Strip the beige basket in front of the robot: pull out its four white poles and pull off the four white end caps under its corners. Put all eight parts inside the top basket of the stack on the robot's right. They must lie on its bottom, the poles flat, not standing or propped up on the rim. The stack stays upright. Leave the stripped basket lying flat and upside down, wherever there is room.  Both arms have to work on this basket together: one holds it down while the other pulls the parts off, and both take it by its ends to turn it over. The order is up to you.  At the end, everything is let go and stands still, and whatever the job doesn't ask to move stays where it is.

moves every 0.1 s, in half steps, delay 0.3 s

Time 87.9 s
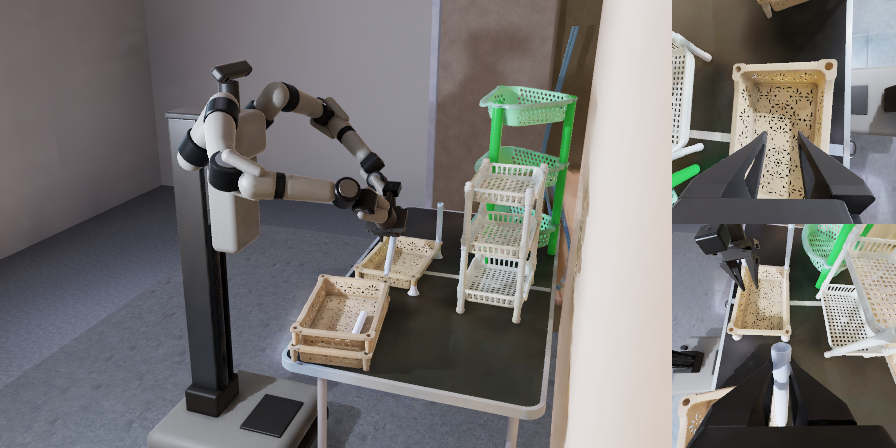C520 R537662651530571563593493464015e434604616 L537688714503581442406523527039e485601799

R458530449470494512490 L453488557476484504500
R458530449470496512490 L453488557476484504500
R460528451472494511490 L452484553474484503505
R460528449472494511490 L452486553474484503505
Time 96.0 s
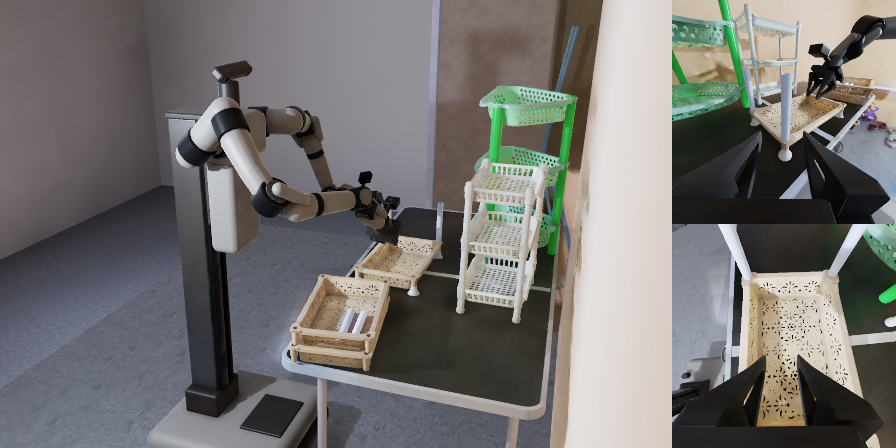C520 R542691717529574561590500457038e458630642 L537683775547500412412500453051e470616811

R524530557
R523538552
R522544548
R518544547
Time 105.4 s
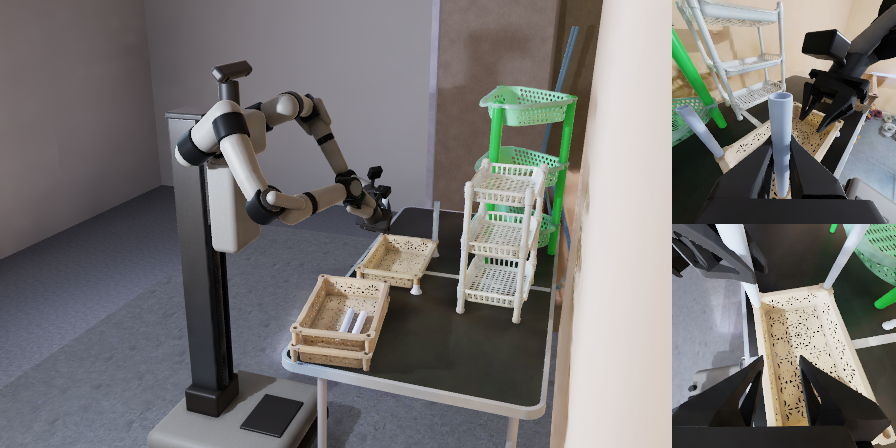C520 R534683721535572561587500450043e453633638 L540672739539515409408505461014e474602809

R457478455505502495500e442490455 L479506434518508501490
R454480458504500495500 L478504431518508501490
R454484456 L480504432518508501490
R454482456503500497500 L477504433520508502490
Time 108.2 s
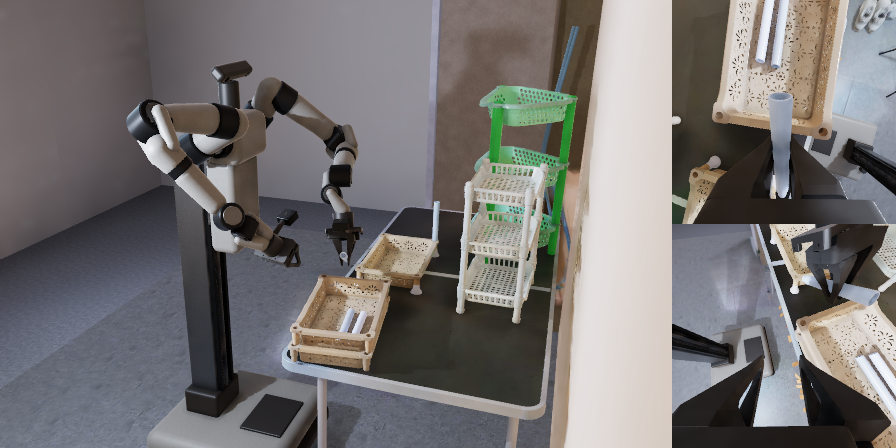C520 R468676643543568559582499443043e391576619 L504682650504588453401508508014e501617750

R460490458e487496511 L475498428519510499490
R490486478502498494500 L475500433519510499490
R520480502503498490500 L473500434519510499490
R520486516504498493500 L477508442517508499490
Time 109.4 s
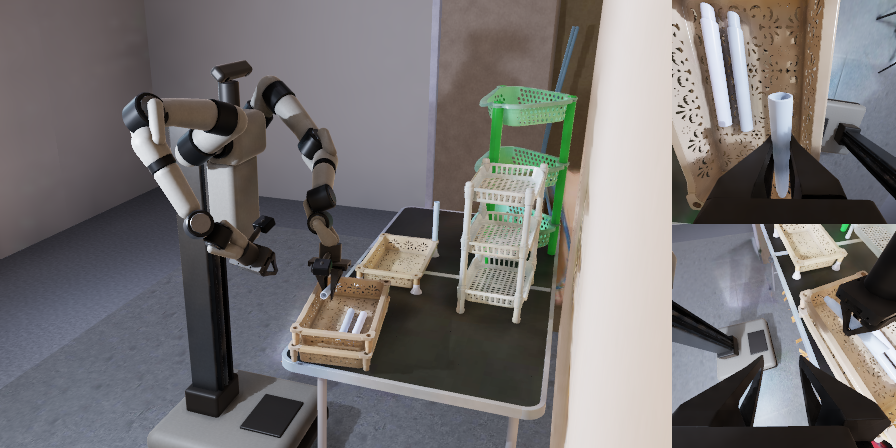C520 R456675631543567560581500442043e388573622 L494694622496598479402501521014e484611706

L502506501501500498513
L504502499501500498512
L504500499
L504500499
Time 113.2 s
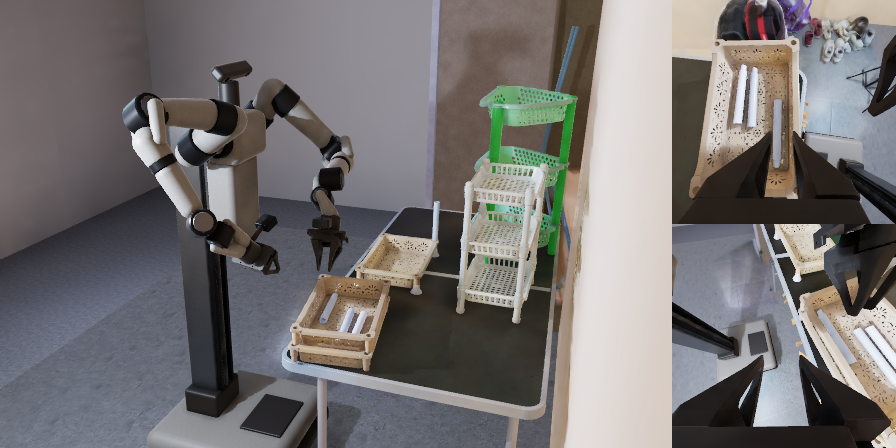C520 R458675633542567561582501442043e388573622 L491675630489577437402502520026e499623742

R553500548 L540508565491486495500
R555498549 L544508564489484495505
R555498549501502498500 L546510567489484495505
R555498549 L543510568489484495505
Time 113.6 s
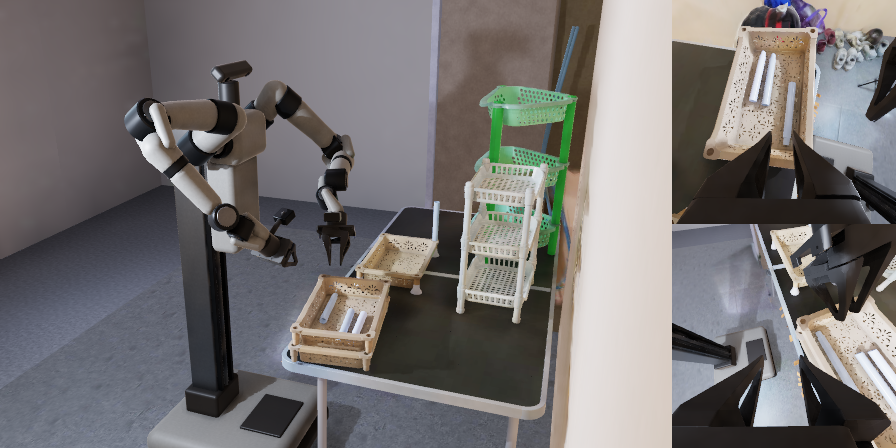C520 R469675644543566561581501442043e390576620 L499677642497572431401506510026e499625758

R555500549 L544508566490484493500e475508574
R556498551 L542508566491484493500e472510569
R556498551 L539512567491486495500
R554498553501502498500 L537512567490486497500
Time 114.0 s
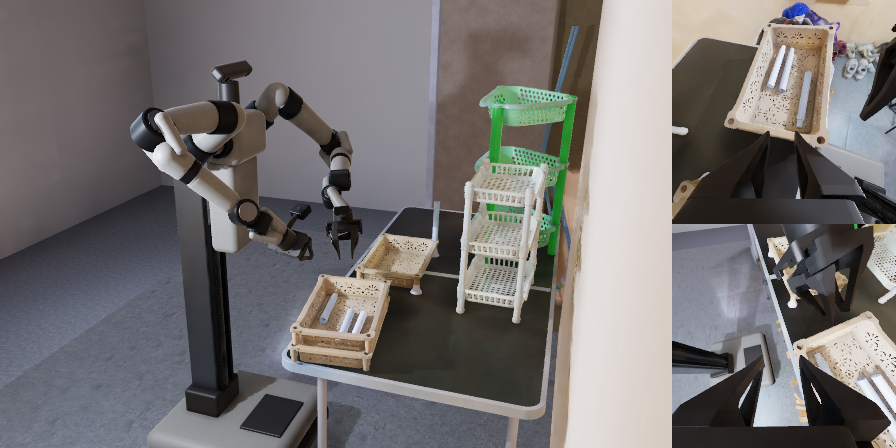C520 R479674654543566561581501442043e394581617 L507677654507565424400509499031e496625772

R554498551 L541510568491484495500
R554498553 L540508565489484495504
R556498551 L539510567489486495504
R556498553501502498500e557534497 L541510568491486495500
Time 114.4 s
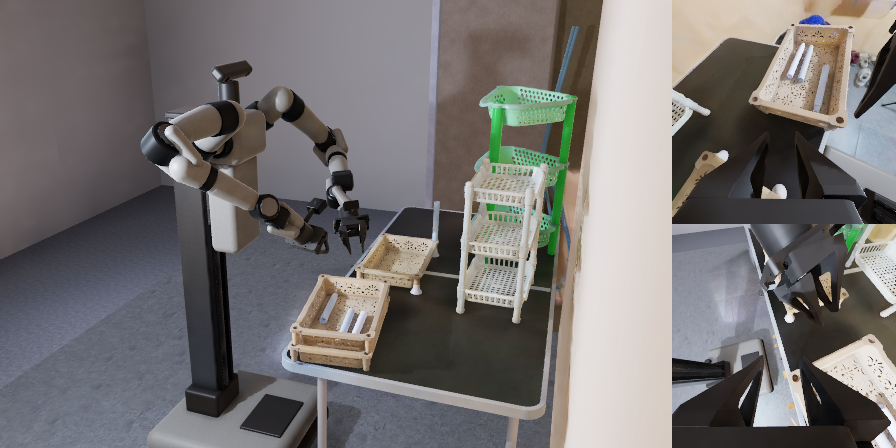C520 R490674664544566561581501441043e400589614 L514678666516559421401511488032e491625785

R556498551e562530501 L539510567491486495500
R555500547 L536508564489486495500e470494541
R557498547 L537510567491484495500e470496539
R557500547499504498500 L533514567491486495505
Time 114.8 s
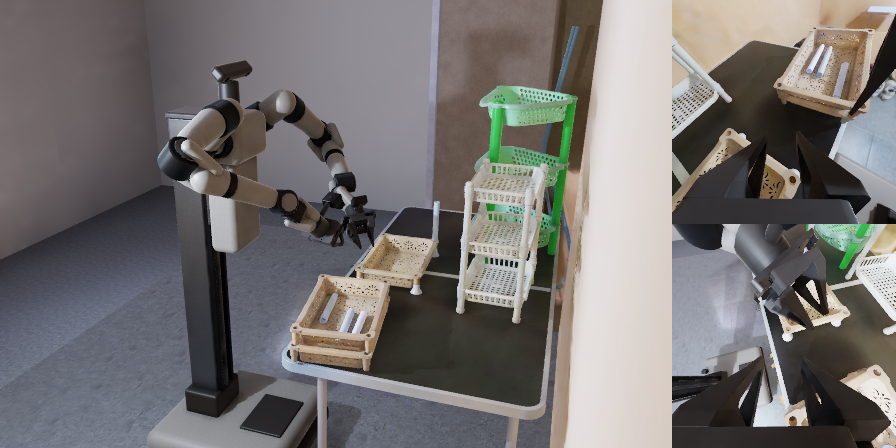C520 R500674675544565562581501441043e410597613 L522679679525551418403512477035e486622794

R555502547 L533512566490486497505
R555502549 L539510567491484495505
R555502549 L542514572493484496500
R555502549 L538516571490484497500
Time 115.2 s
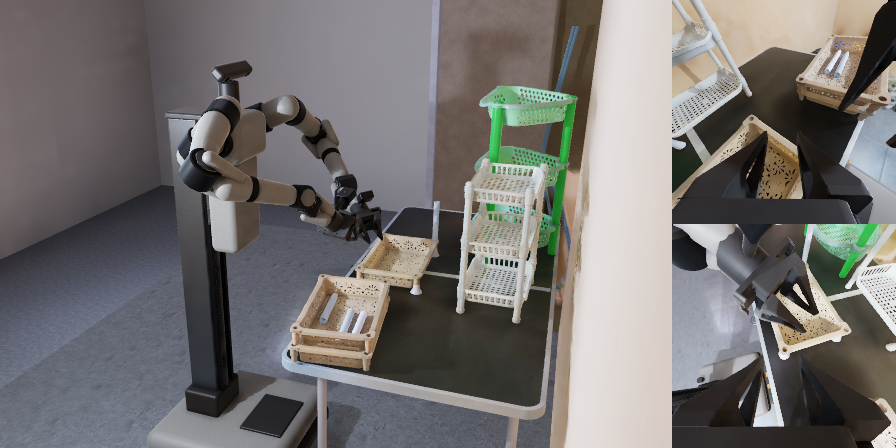C520 R511673685545565561580500440043e421604614 L529678690535542416406513468038e481620801

R554502551 L540514572490484497500
R554502551 L538514571490484497500
R554502551500504500500 L539514569493486496500
R554500551 L539514569493486496500
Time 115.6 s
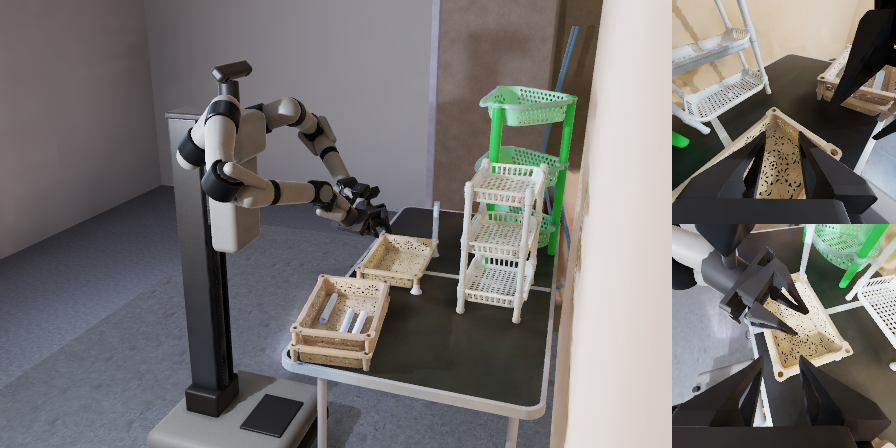C520 R521673695546565561580500440043e433612618 L537679702544533417410512457041e478618805

R554502551 L537514569490486497500
R554502551 L537512569490486497506
R555502549 L535514566490486497506
R554502551 L537512567490486497505
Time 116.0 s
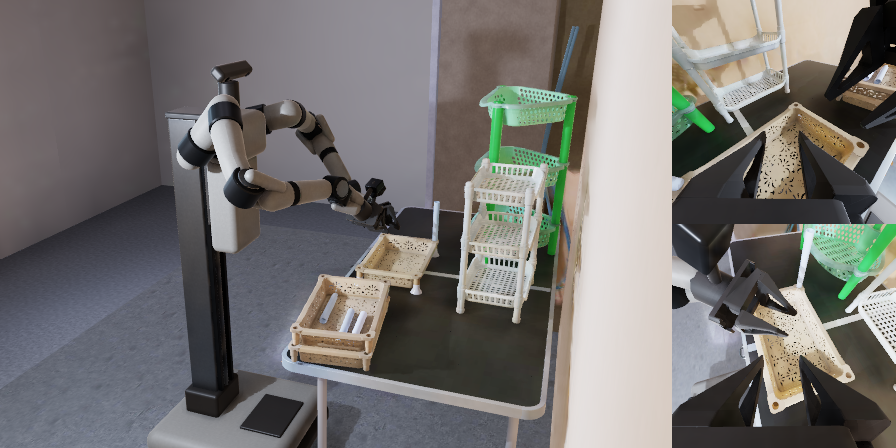C520 R532672705547564561580500439043e444618625 L545679715554525419416511447041e476617807

R554502551499504498500e545528554 L535512566490486497500
R554502551e542526556 L535512566490486497500
R552504552 L535512566490486497500
R547514547 L537512567490486497500
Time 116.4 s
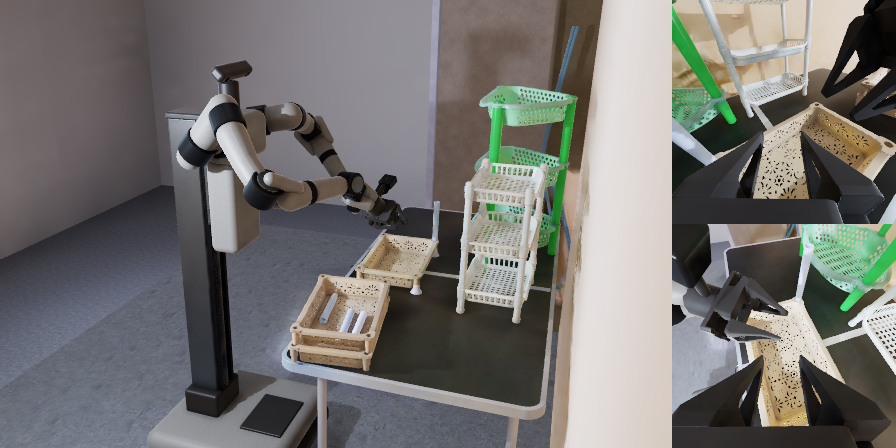C520 R542672716547564561579500439043e455622634 L552680727562517423422508439047e475619808

R545514546 L536510562488486497500
R535536537 L535510562488486497500
R525554530 L533512561488486497500
R517570521 L535512562488486497506
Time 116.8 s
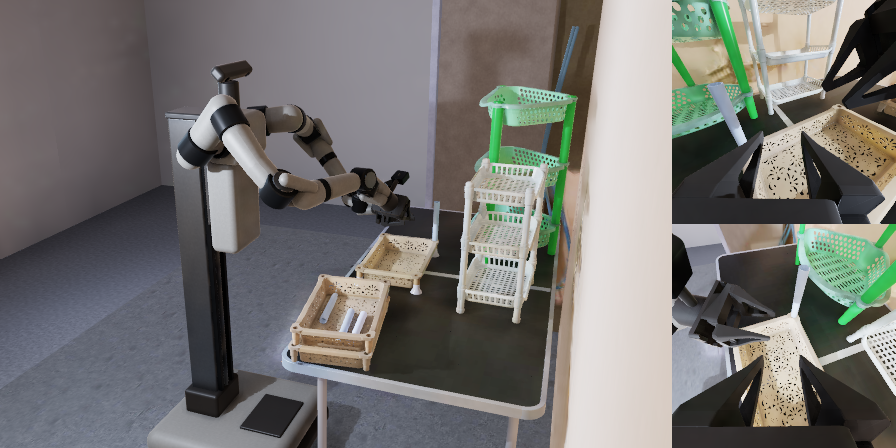C520 R553672725548564560578499438043e463625645 L560681741569510429428505431047e474621808

R512578516 L535512562488486497506
R509580519 L519510536494492498500
R510578522 L503508511
R510578522 L499504498
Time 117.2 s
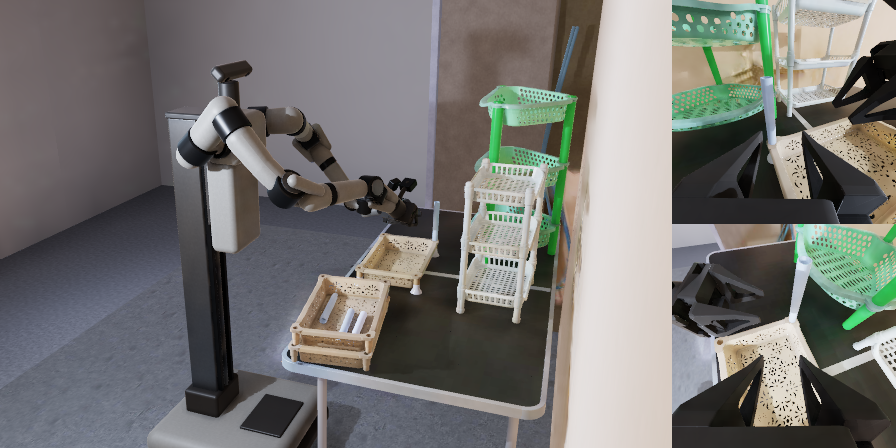C520 R559681730549564559578499437043e467628654 L567682753576502435435501424050e473626808

R510576522 L499504498
R509572519 L499504498
R508564517 L499504498
R503542513
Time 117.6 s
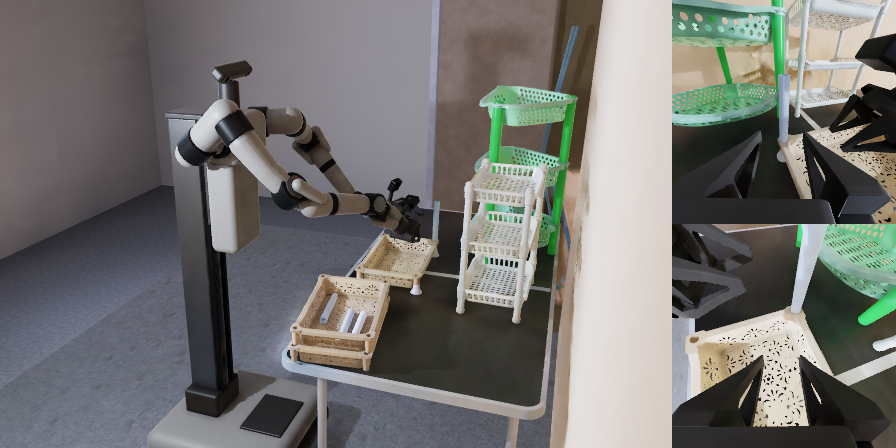C520 R562696733549564559578498438043e468632663 L569683757578500438438500422052e473628807

R499534510
R500532506
R495530505
R491528502
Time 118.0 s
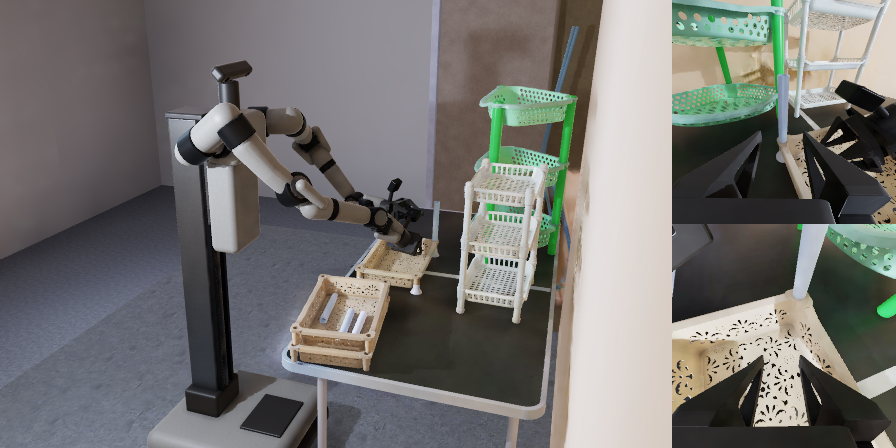C520 R564706735549564559578499437043e470634672 L569683756578500438438500422052e473628807

R496524501
R494528498
R489528501
R489522501e493514502
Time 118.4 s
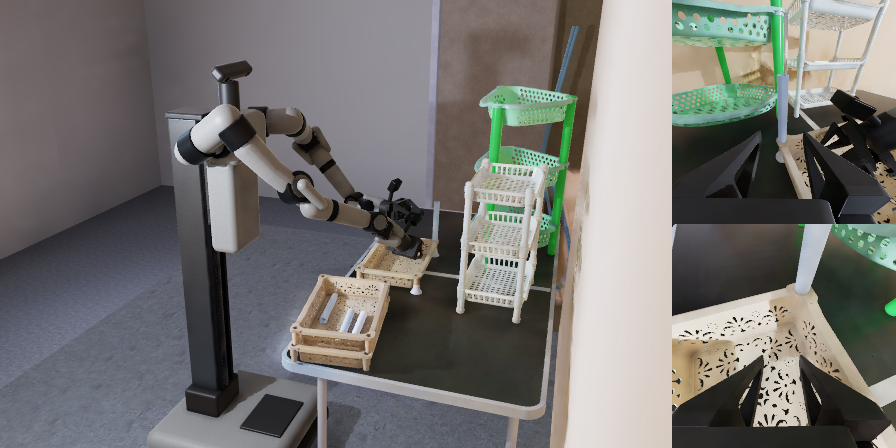C520 R565710735549564559578499437043e471634676 L569683756578500437437500422052e473628807

R492518500e494516498
R488520497
R488524492
R486526490
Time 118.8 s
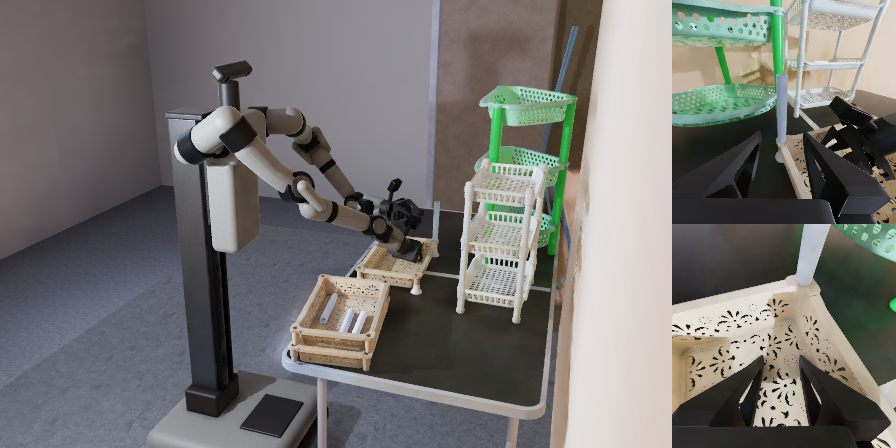C520 R565712736549563560578498438043e471634678 L569683756578500437437500422052e473628807

R484530489
R484530489
R485530487
R485528487496502505500
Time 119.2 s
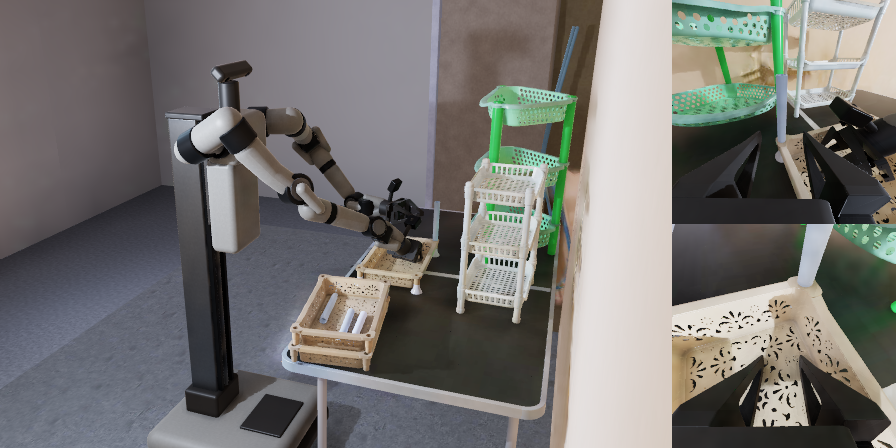C520 R565712736550562561578498438043e471635678 L569683756578500437437500422052e473628807

R484528489496502505500
R485528487496502505500
R485528487496500505500
R484528489498500506500
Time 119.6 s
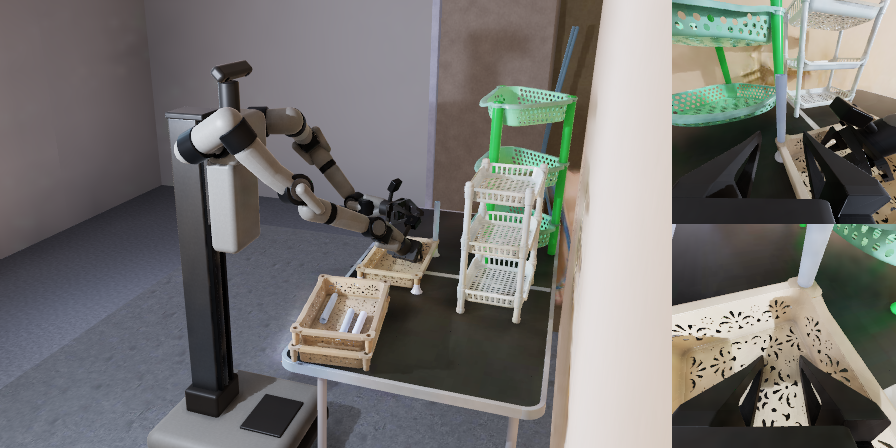C520 R565712736550562561578498438043e470635678 L569683756578500437437500422052e473628807

R487526488
R485526487496502505500
R485526487495502505500
R485526487495500505500
R485526485495500505500
R485526485495500505500
